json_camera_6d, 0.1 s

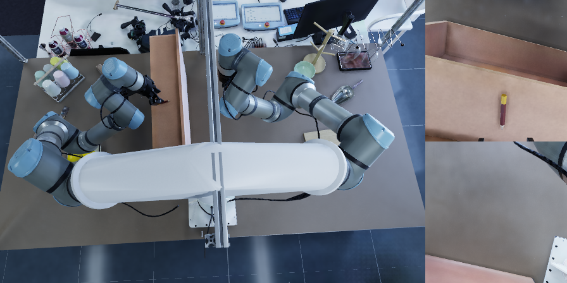R 59 -217 1204, 1 31 95, 30 91 -30, 48. L -238 -202 1267, 35 17 92, -32 -90 29, 48. Camera 1633, 0 -31 -95
{"right": {"position": [0.059, -0.217, 1.204], "rotation": [0.954, -0.288, 0.081, 0.299, 0.906, -0.300], "gripper": 0.048}, "left": {"position": [-0.238, -0.202, 1.267], "rotation": [-0.881, 0.398, 0.256, -0.323, -0.901, 0.291], "gripper": 0.048}}

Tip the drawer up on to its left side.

{"right": {"position": [0.059, -0.218, 1.204], "rotation": [0.954, -0.288, 0.080, 0.299, 0.906, -0.301], "gripper": 0.048}, "left": {"position": [-0.242, -0.195, 1.281], "rotation": [-0.881, 0.398, 0.256, -0.321, -0.900, 0.293], "gripper": 0.026}}
